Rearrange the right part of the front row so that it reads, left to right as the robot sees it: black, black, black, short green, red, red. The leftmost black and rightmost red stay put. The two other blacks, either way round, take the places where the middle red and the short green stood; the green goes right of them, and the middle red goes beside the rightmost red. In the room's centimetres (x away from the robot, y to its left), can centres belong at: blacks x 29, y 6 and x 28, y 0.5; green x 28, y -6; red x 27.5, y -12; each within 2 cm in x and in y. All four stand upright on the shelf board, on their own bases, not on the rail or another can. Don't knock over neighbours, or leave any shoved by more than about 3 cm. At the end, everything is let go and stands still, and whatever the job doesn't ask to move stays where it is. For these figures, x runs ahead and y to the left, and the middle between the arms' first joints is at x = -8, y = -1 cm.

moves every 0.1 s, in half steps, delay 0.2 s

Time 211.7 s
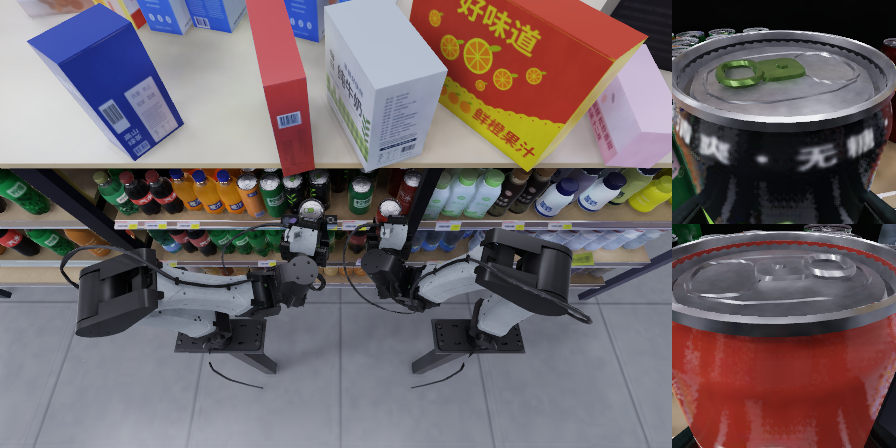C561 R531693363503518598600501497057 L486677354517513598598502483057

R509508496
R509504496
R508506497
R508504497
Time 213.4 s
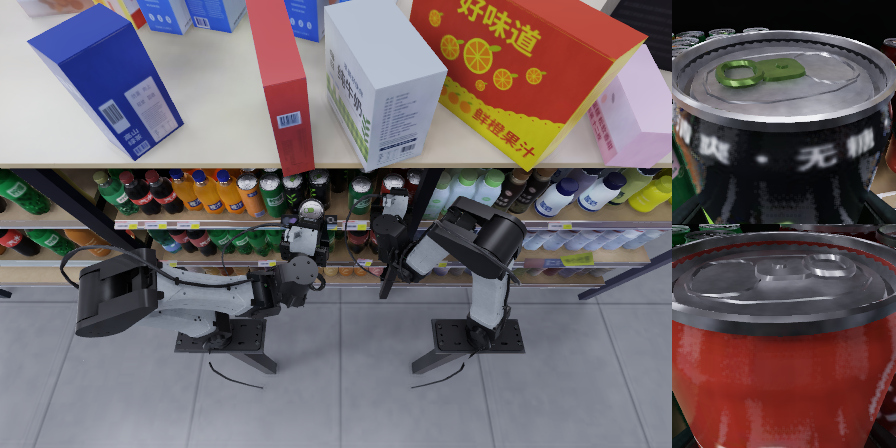C561 R535700386508517598600500492057 L486677354517513598598502483057

R488516500496492498500
R490518499495492496500
R490518499493492497500
R490518499494492499500
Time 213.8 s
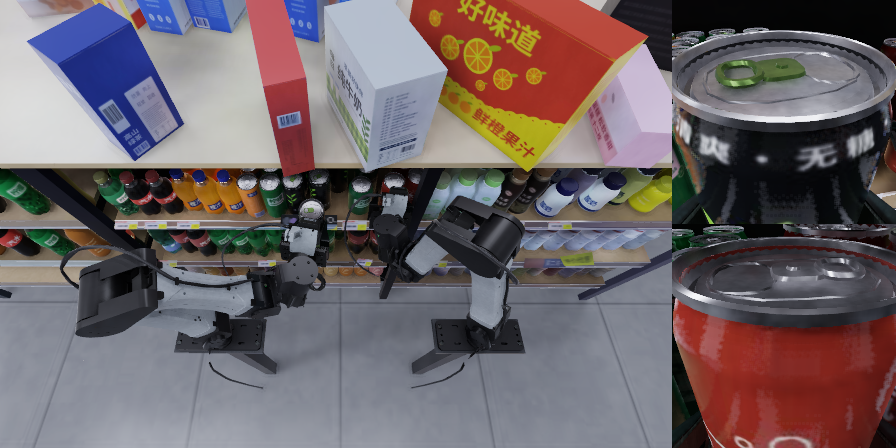C561 R535700387507517598600500493065 L486677354517513598598502483057

R490516499494492499500
R489504469494492499500 L512512521498516501490
R488490441496492498500 L523526542497532502490
R485464405497488499500 L542542571493548507490
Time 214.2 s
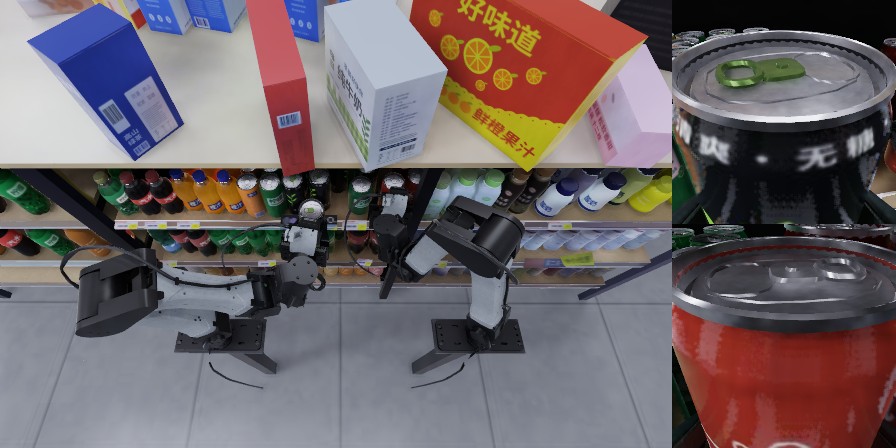C561 R535700386507518598600499493065 L486677354518513598598500482057

R485446383497482502500 L564560582491562515490
R477426378499468506508 L574552569491558515490
R472414382500456507508 L579534551493552512490
R472432403499456506507 L572498529500538500490
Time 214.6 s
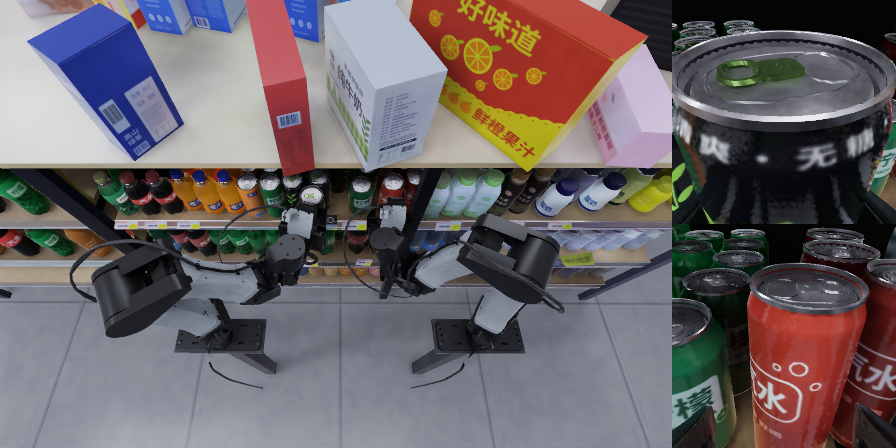C561 R531690370498518598600496503068 L487686368531519593595502468057

R474454424497460502500 L558470522506526491490
R479494454495472496500 L540464514509516492490
R482516473494480494500 L529470515507510493490
R485528484494484492500 L524472518508508494490
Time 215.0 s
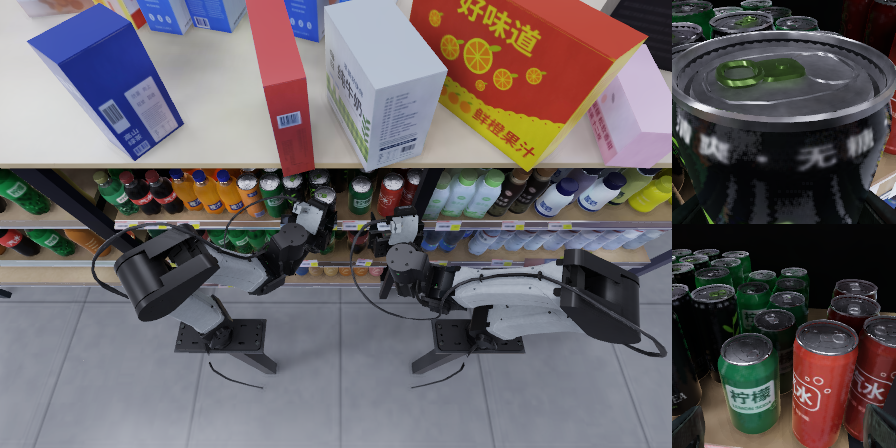C561 R529675358481515597598502518075 L493689369543523587589503455057

R486530486493484490500 L522470519508506494490
R486530486494486492500 L521472517507506496490
R487530484493486493500 L521472517506504494490
R488530486493486493500 L521472517506504494490
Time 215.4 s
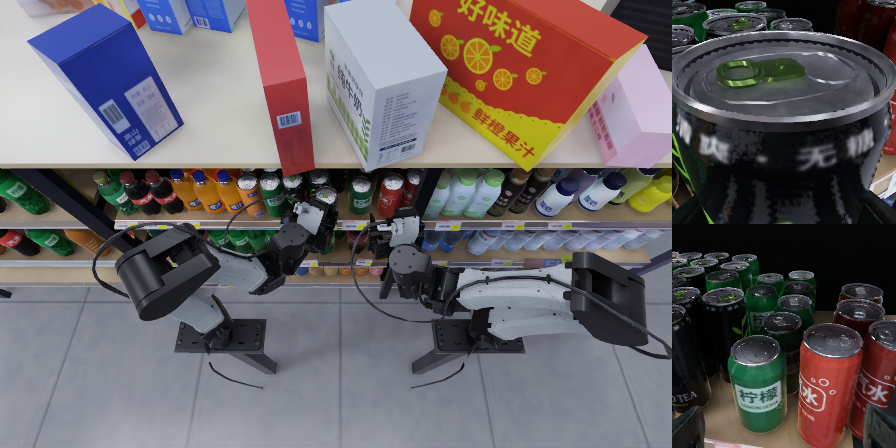C561 R529675357481515597598501519075 L493689369543523587589503455057

R488528486493486493500 L521470517507504493490
R488526486494486494500 L521472517506504494490
R490526488494486494500 L521472517506504494490
R488526489494488494500 L521470517506504494490
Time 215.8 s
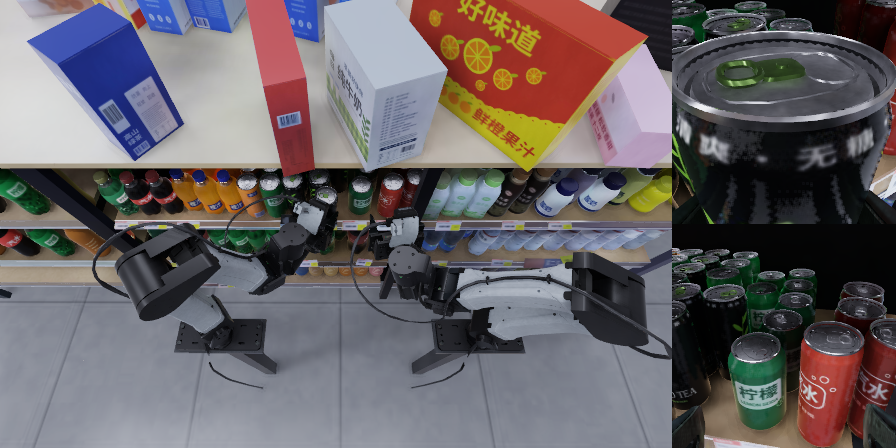C561 R529675357480516597598500520075 L493689369544523587589503455057

R488526489494488494500 L521472517506504494490
R490526488494488494500 L521470517507504493490
R490526488494488494500 L521470517507506493490
R490526488494488494500 L521470517507504493490
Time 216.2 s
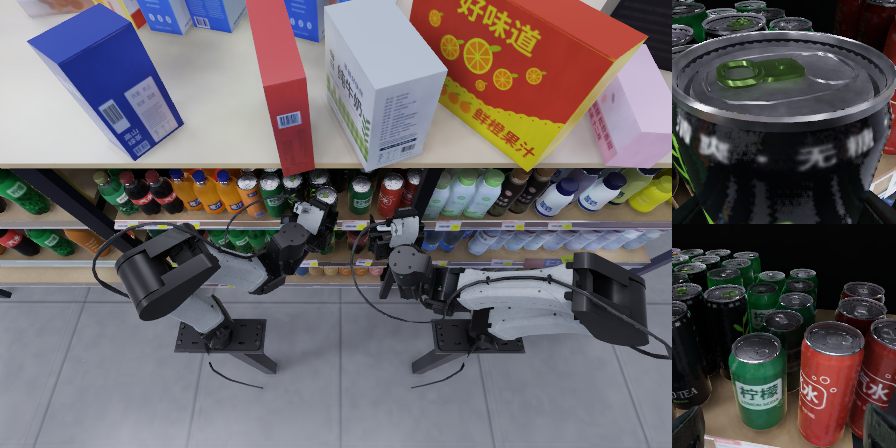C561 R528675357480516597598501520075 L493689370544523587589503455057

R490526488494488494500 L521472517507504493490
R488526489494488494500 L519472518507504493490
R488526489494488494500 L519472518506504494490
R491524489495488496500 L519470518506504494490
R492524488495490496500 L519470518507504493490
R493524490497490495500 L519470518507504493490
R493522490497492495500 L519470518507504493490
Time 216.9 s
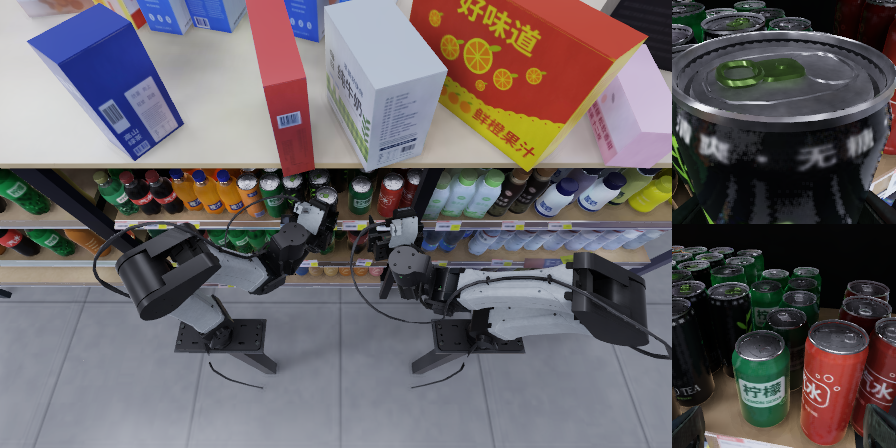C561 R528676357479517596598500522075 L493689370544523587589503455057

R493522490497492495500 L519470518507504493490
R493522490497492495500 L519470518507504493490
R494522492497492495500 L518470517507504493490
R494522492497492495500 L516474513507504496490
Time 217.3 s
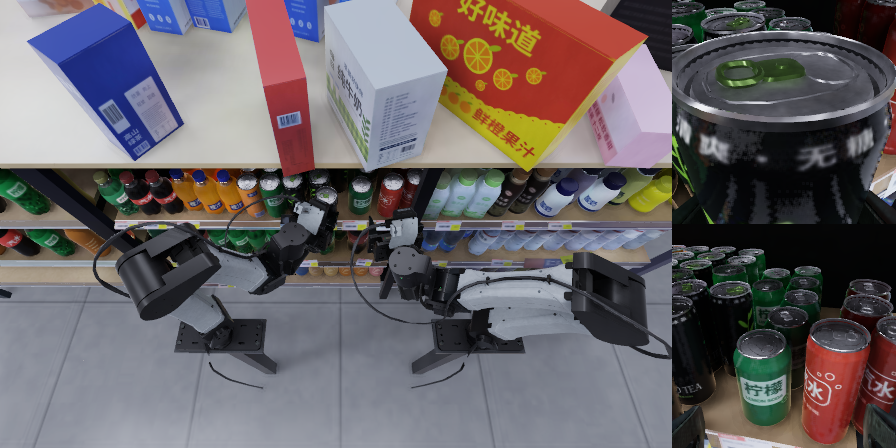C561 R528676357478517596598500522075 L494689370544522587589503455057

R494522492497492495500 L512486507
R494522492497492495500 L508492504
R494522492496492493500 L506492506
R494522492496492493500 L520488527
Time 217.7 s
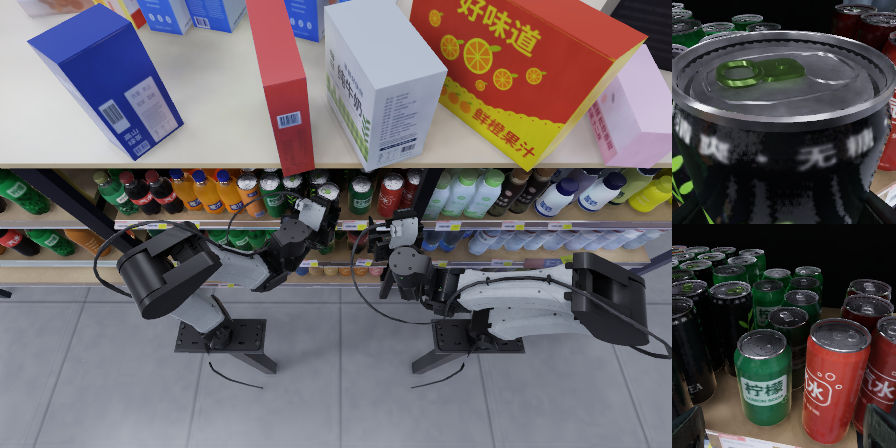C561 R528676357478516596598501522075 L495687371545520587589502454057

R494522492496492493500 L532484548505502497490
R494520492497492495500 L542480568507502496490
R494520492497492495500 L545482571508504497490
R494520492497492495500 L542500563506504498490
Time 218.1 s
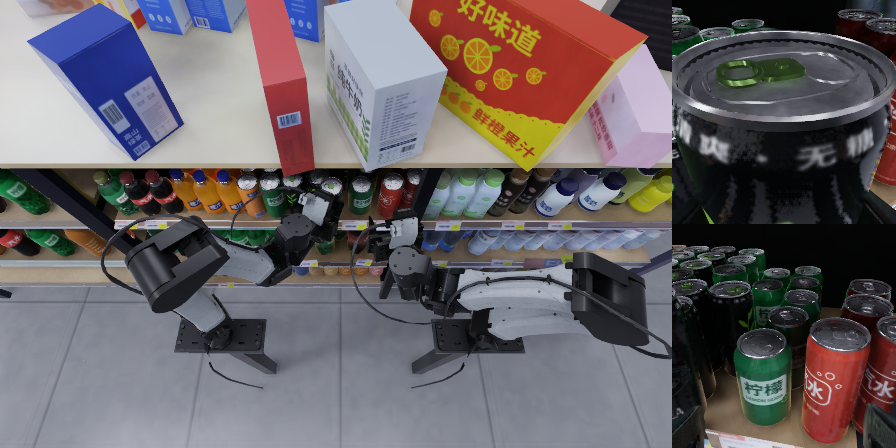C561 R528676357478517596598500522075 L498686377544518588589502455057

R494520492497492495500 L536518555506504498490
R494520492497492495500 L520546534500504500490
R493516493495494496500 L509564518495502503490
R495510496496496498500 L503564508495502503490
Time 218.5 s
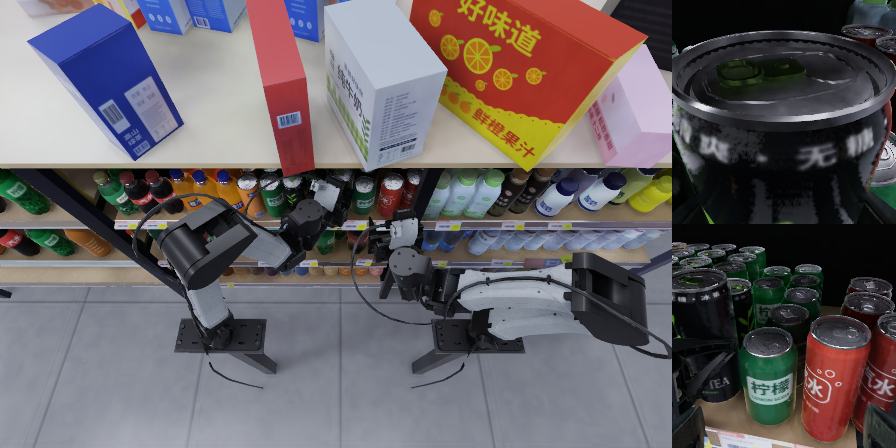C561 R528677356477517596597500523075 L504689386546516588589501454057

R496506498 L502558506495502503490
R497502499 L499540506
L496522505
L495522503495500503514
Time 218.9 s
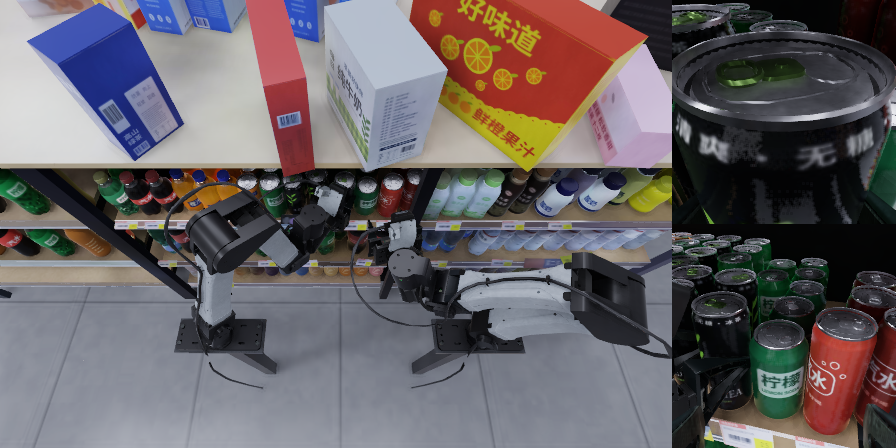C561 R527678356476519595597498525075 L505696387547517587588502453057

L495522503495498503508
L495522503
L492524503495498503500
L494526502493500504500
